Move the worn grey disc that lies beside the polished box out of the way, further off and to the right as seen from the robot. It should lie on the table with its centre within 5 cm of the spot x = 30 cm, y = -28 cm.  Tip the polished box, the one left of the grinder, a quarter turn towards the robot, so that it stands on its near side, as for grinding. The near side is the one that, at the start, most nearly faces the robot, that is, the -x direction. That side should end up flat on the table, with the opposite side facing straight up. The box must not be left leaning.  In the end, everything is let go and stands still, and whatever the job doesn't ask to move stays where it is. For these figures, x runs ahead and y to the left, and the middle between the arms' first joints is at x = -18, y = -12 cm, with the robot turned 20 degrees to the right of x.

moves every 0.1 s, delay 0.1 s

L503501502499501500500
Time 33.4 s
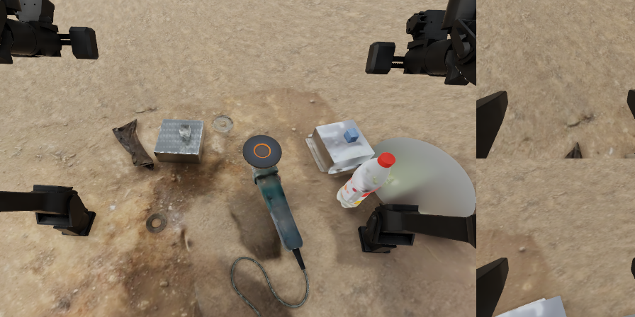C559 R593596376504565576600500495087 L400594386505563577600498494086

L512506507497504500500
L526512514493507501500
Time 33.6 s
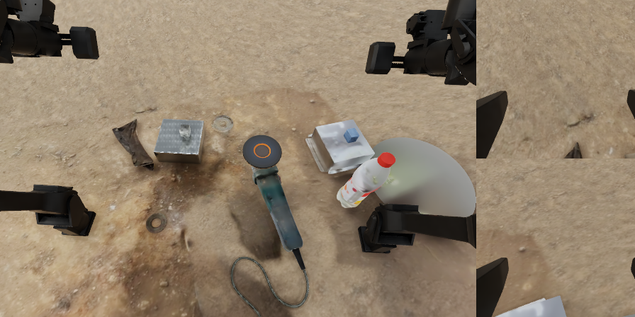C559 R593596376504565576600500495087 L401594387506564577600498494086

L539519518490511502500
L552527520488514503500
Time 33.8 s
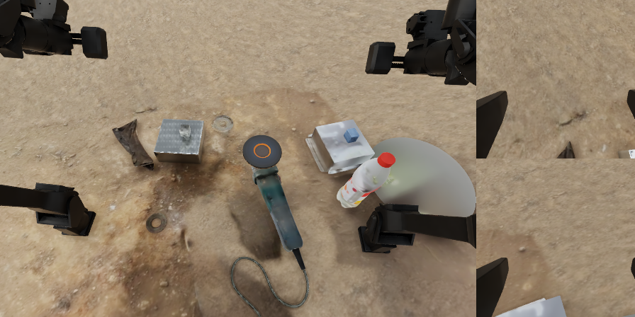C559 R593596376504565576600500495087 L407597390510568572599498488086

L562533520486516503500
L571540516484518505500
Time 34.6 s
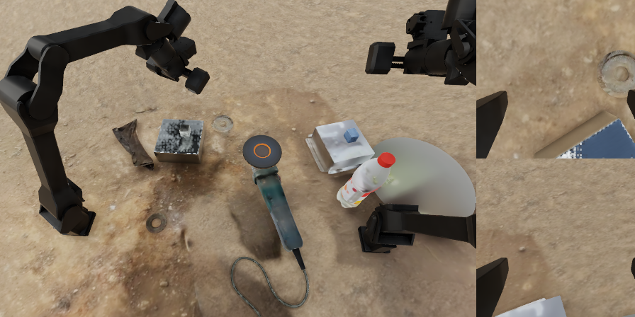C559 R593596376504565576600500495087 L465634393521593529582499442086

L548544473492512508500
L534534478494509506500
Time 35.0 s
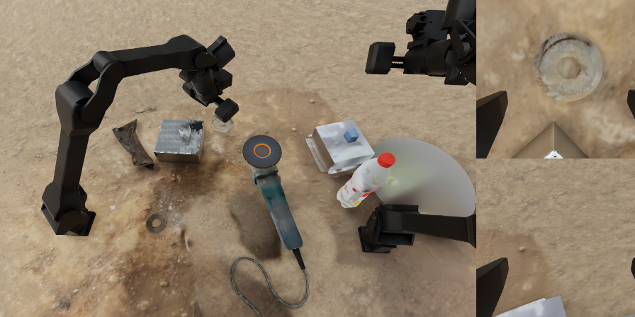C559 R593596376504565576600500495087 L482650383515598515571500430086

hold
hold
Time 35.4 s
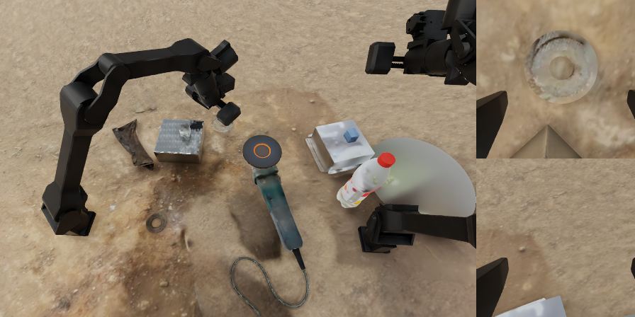C559 R593596376504565576600500495087 L483652382515598515570500429086

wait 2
L501503501
L501505502
L503508503
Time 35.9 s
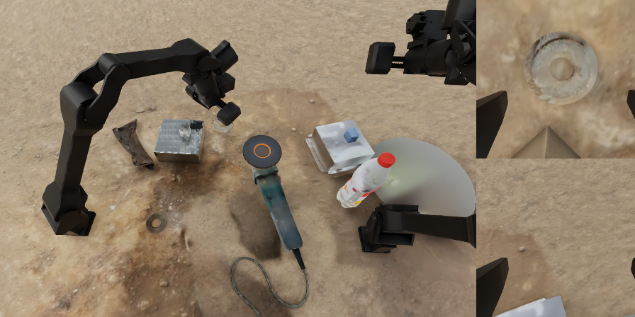C559 R593596376504565576600500495087 L483652383515598515570500429086

L503511504
L504512505
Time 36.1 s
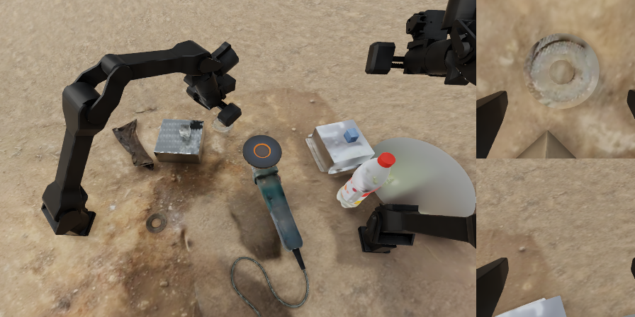C559 R593596376504565576600500495087 L483654383515598515570500429086

L503512505
L504511505
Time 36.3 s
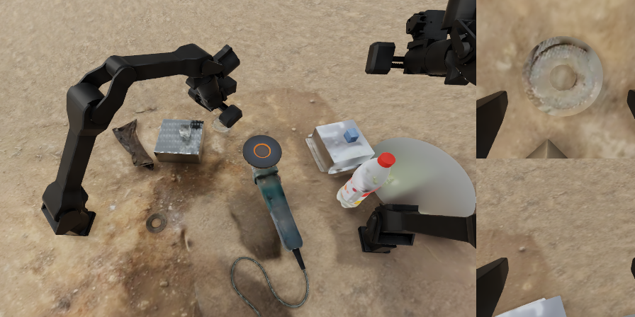C559 R593596376504565576600500495087 L484656384515598515570500429086

L504512504
L502511503
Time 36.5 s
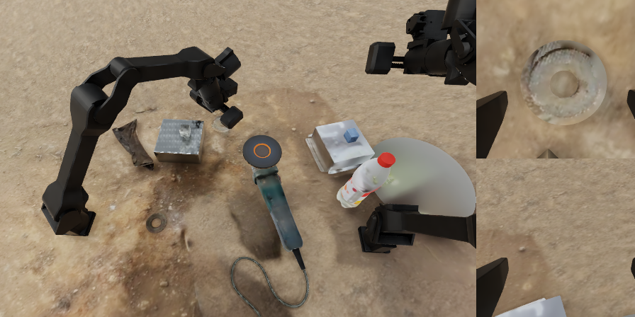C559 R593596376504565576600500495087 L485659385515598515570500429086

L501510502
L501508501
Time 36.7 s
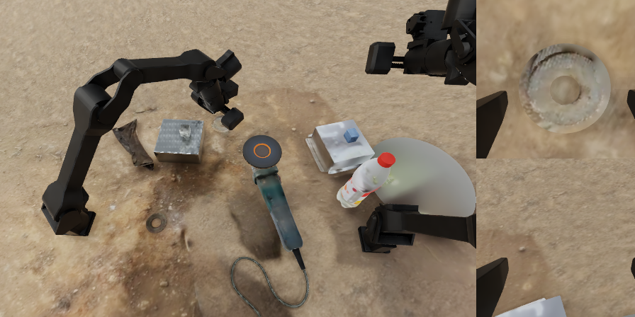C559 R593596376504565576600500495087 L485660386515598515570500429086

L500508500
L500509499
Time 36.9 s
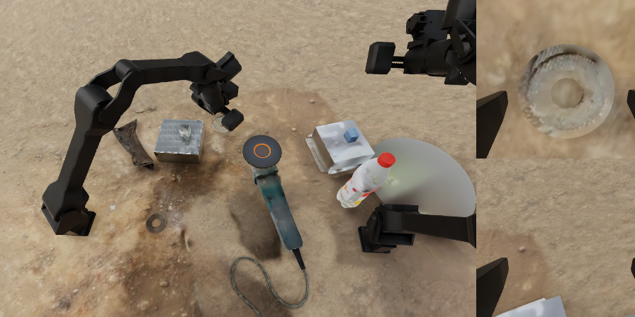C559 R593596376504565576600500495087 L485662386515598515570500429086

L500508500
L500507500
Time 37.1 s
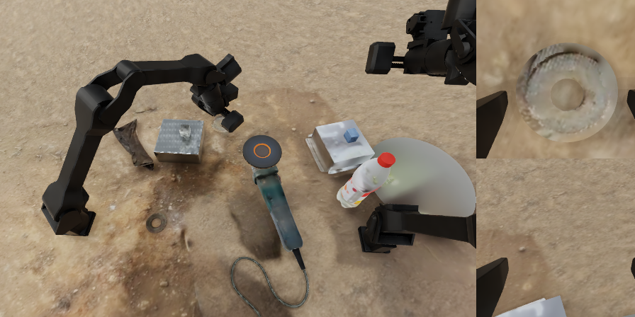C559 R593596376504565576600500495087 L485664386515598515570500429086

L500505499
L500503500
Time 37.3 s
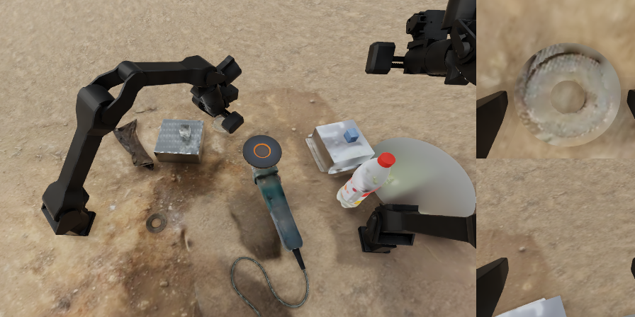C559 R593596376504565576600500495087 L485665386515598515570500429086

L499502500
L500502499499500500495
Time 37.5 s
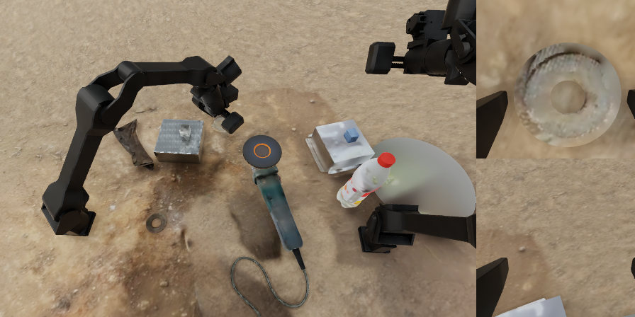C559 R593596376504565576600500495087 L485665386515598515570500429086

L500503499499500500495
L501502500500500500490
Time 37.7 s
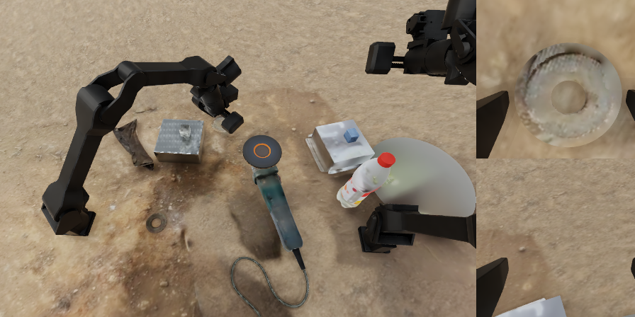C559 R593596376504565576600500495087 L485665386515598515571500429081

L500502499500500501490
L500502499499500500495
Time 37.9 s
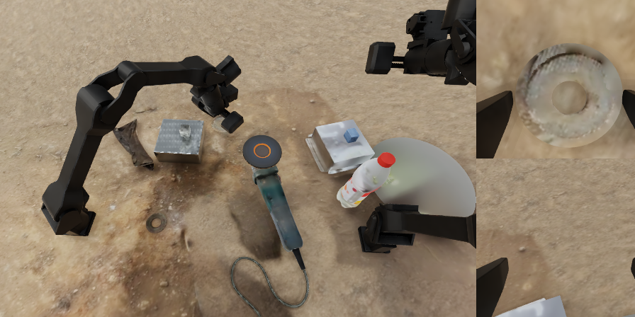C559 R593596376504565576600500495087 L485665386515598515571500429078

L500500499500500500490
L500500500500500500495
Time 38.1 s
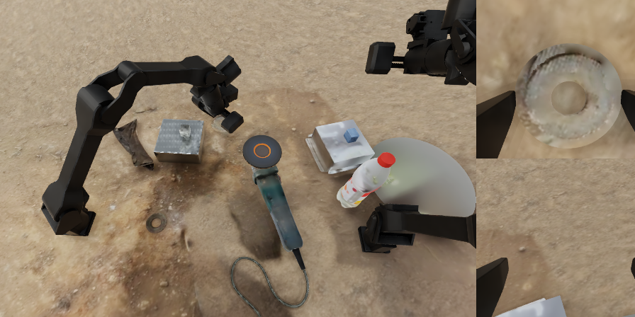C559 R593596376504565576600500495087 L485665386515598515571500429074

L500502499499500500495
L500494500500500500490
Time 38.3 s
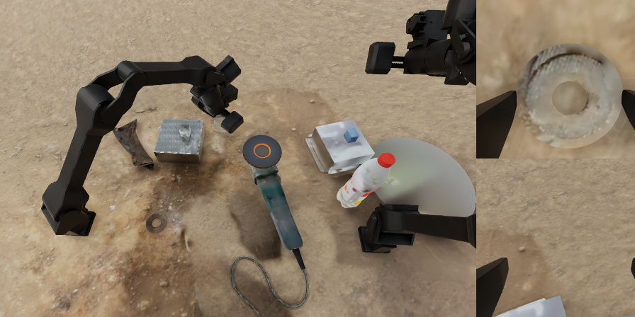C559 R593596376504565576600500495087 L485665386515598515571500429072

L500489499500500500495
L500485500500500500495
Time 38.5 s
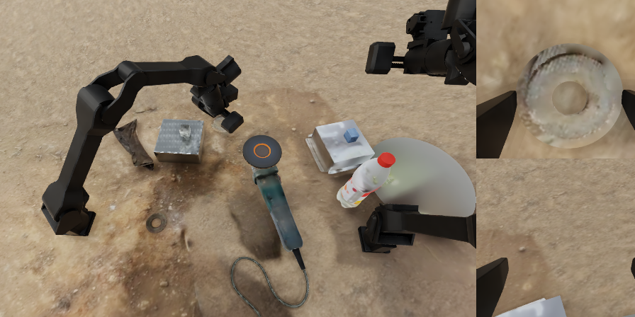C559 R593596376504565576600500495087 L485665386515598514570500429072

L500481502501500500495
L499481502501500500505
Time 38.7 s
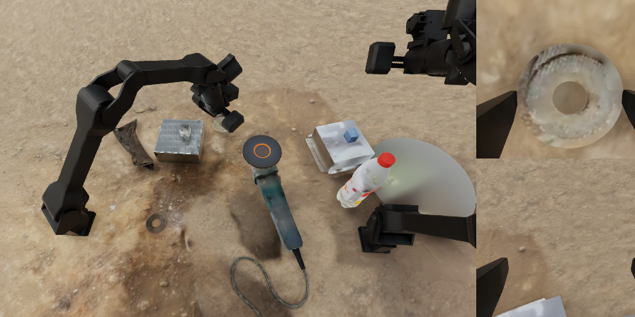C559 R593596376504565576600500495087 L485662385515598514570500429072

L500488501
L500493503
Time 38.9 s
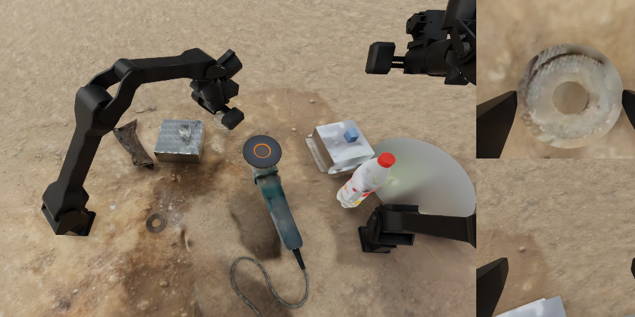C559 R593596376504565576600500495087 L485660385514598514570500429072

L500496502
L499497502
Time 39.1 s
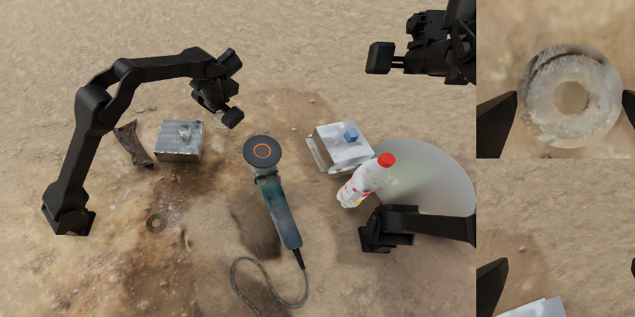C559 R593596376504565576600500495087 L485659385515598514570500429072

L499498502
L501496502
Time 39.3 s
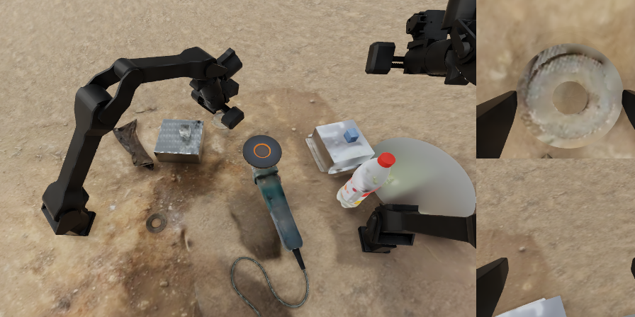C559 R593596376504565576600500495087 L485659385514598514570500429072

L500498501
hold
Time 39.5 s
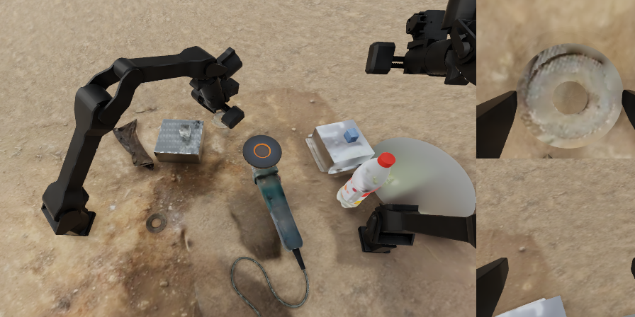C559 R593596376504565576600500495087 L485659386515598514570500429072

hold
hold
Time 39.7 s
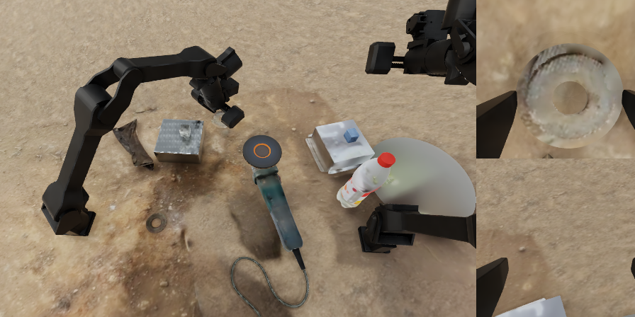C559 R593596376504565576600500495087 L485659386515598514570500429072

L504500509502499497500
L514498532508496491500
L521497558514494485500
